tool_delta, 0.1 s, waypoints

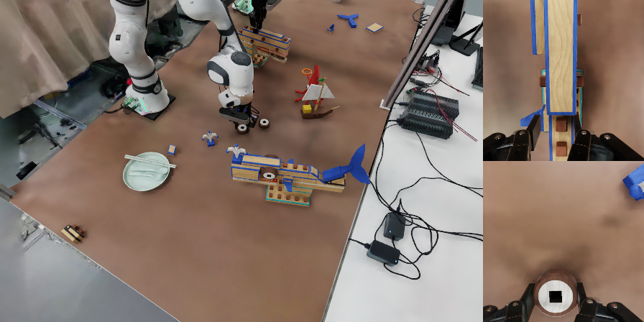R -5 884 793, 0 100 0, -92 0 39, 52. L 74 715 1306, -1 100 -1, -52 -1 -85, 41. Camera 901, -1 82 57, 100 1 0

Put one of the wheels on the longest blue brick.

R487503439495494506460 L504504517502501499501
